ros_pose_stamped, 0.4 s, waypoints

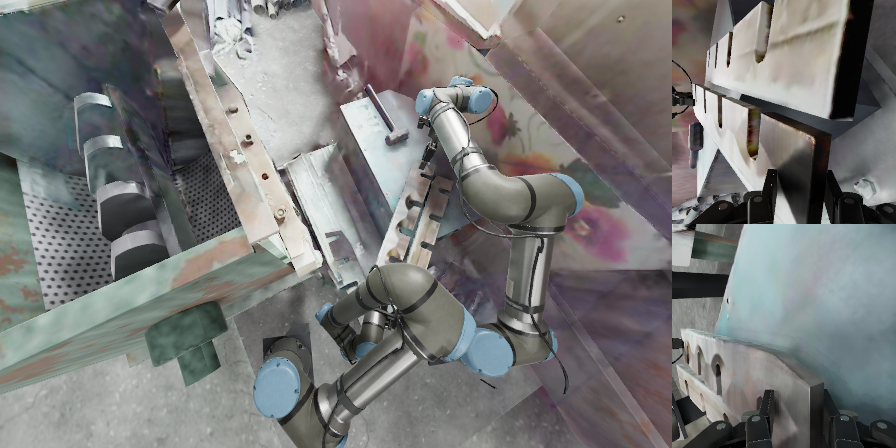R 666 -334 39, -59 30 -74, 61 -43 -66, 39. L 241 -109 -41, 77 -45 -46, -48 7 -88, 40. Camera 219 144 895, 26 -9 -96, -12 -99 6
right_pose: {position: {x: 0.6660, y: -0.3336, z: 0.0386}, orientation: {x: -0.821, y: -0.445, z: 0.203, w: 0.294}}
right_gripper: {position: 0.0390}
left_pose: {position: {x: 0.2411, y: -0.1094, z: -0.0407}, orientation: {x: -0.489, y: 0.699, z: -0.473, w: 0.219}}
left_gripper: {position: 0.0397}

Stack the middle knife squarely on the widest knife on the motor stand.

right_pose: {position: {x: 0.6651, y: -0.3318, z: 0.0440}, orientation: {x: -0.821, y: -0.443, z: 0.206, w: 0.296}}
right_gripper: {position: 0.0002}
left_pose: {position: {x: 0.2423, y: -0.1101, z: -0.0356}, orientation: {x: -0.489, y: 0.700, z: -0.472, w: 0.219}}
left_gripper: {position: 0.0013}
